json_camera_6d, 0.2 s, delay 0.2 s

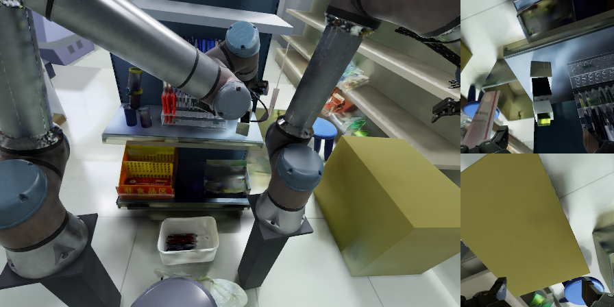R 759 -103 754, 11 41 90, -91 -33 26, 87. L 60 -221 786, 11 12 99, -96 -26 13, 87. Camera 566, 12 -76 -64
{"right": {"position": [0.759, -0.103, 0.754], "rotation": [-0.405, 0.849, -0.339, -0.907, -0.328, 0.263], "gripper": 0.087}, "left": {"position": [0.060, -0.221, 0.786], "rotation": [-0.270, 0.959, -0.085, -0.957, -0.258, 0.133], "gripper": 0.087}}

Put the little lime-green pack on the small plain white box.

{"done": true}
